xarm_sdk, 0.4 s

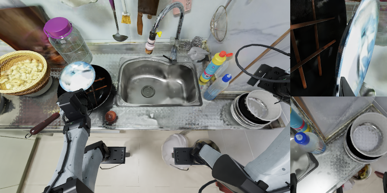R 217 -394 334, 45 -33 -83, -60 -80 0, 98. L 296 350 146, 84 35 -41, 37 17 91, 6. Camera 4 8 709, 42 2 -91, 1 -100 -2
right.set_servo_cartesian([216.5, -393.7, 333.8, -179.7, -34.1, -37.1])
right.set_gripper_position(848)
left.set_servo_cartesian([296.0, 349.8, 145.9, 114.2, 0.7, 112.8])
left.set_gripper_position(53)

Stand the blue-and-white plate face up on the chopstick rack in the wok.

right.set_servo_cartesian([216.6, -393.6, 333.7, -179.7, -34.1, -37.0])
right.set_gripper_position(850)
left.set_servo_cartesian([288.9, 349.9, 119.8, 117.8, 0.0, 112.7])
left.set_gripper_position(0)
